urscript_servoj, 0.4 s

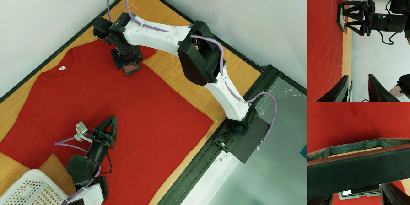R joints 11 136 116 -64 5 38, 476 -224 34, 10 -6 -99, -45 -89 1, 56. L joints -29 123 40 78 41 -88, 341 -14 87, 34 -94 -6, 4 -5 100, 26. Camera 141 2 747, 20 -22 -95, -75 -66 0
servoj([0.1972, 2.3718, 2.0192, -1.1226, 0.0789, 0.6552]) # right
rq_move(101) # right
servoj([-0.5101, 2.1426, 0.6953, 1.3629, 0.7104, -1.5309]) # left
rq_move(183) # left

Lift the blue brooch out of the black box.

servoj([0.1980, 2.3778, 1.9835, -1.0825, 0.0823, 0.6543]) # right
rq_move(104) # right
